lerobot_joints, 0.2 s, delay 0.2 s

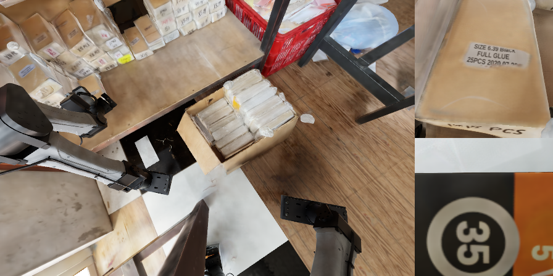R joints 135 144 75 -4 8 24, -304 15 54, -12 31 -94, 94 35 0, 98. L joints 48 110 37 44 1 0, 304 649 243, 60 63 -49, 73 -68 0, 98. Camera 68 25 777, 25 13 -96, 17 -98 -9
{"right_j1.pos": 135.3, "right_j2.pos": 143.5, "right_j3.pos": 75.0, "right_j4.pos": -3.6, "right_j5.pos": 7.8, "right_j6.pos": 23.6, "right_grip.pos": 100, "left_j1.pos": 47.6, "left_j2.pos": 110.1, "left_j3.pos": 36.5, "left_j4.pos": 44.1, "left_j5.pos": 0.8, "left_j6.pos": 0.3, "left_grip.pos": 100}

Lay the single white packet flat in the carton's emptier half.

{"right_j1.pos": 135.3, "right_j2.pos": 143.5, "right_j3.pos": 75.0, "right_j4.pos": -3.6, "right_j5.pos": 7.8, "right_j6.pos": 23.6, "right_grip.pos": 100, "left_j1.pos": 47.7, "left_j2.pos": 110.3, "left_j3.pos": 36.8, "left_j4.pos": 42.0, "left_j5.pos": 1.3, "left_j6.pos": 0.7, "left_grip.pos": 100}
